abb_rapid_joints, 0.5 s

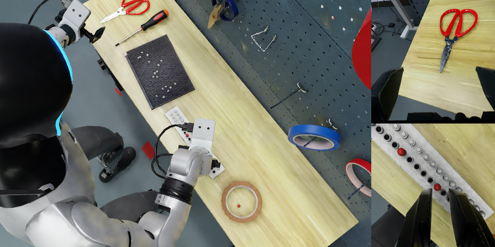R joints -38 -19 33 7 2 67 28, 262 -76 42, 24 24 -94, 75 -66 2, 17. L joints 4 25 28 12 -9 10 -6, 201 406 78, 72 46 -52, 35 -89 -31, 82. Camera 144 -193 873, 15 23 -96, 85 -53 0
T_ROB_R: MoveAbsJ [-37.6,-19.5,33.3,7.4,2.0,66.8,27.6], vmax, fine, tool0;
T_ROB_R: g_MoveTo 16.9;
T_ROB_L: MoveAbsJ [4.2,25.2,28.3,11.7,-9.4,10.1,-6.3], vmax, fine, tool0;
T_ROB_L: g_MoveTo 81.8;

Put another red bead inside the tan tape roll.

T_ROB_R: MoveAbsJ [-37.3,-18.8,33.5,8.4,1.9,65.9,27.0], vmax, fine, tool0;
T_ROB_R: g_MoveTo 16.6;
